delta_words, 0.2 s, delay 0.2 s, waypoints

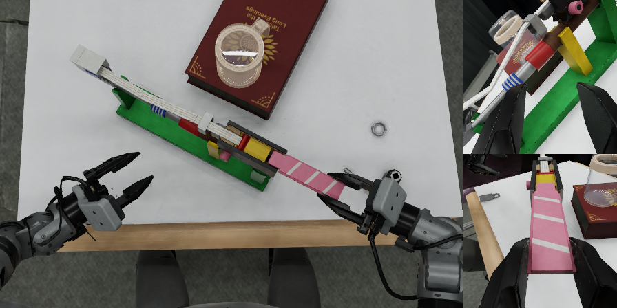R 148 787 94, -86 26 44, 47 5 88, 31. L -143 812 128, 79 21 58, 38 57 -73, 41. Camera 952, 0 98 18, 100 0 0

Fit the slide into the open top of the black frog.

R left 6 away 2 tipaway 0 close 31 L right 1 up 1 tipaway 0 open 1
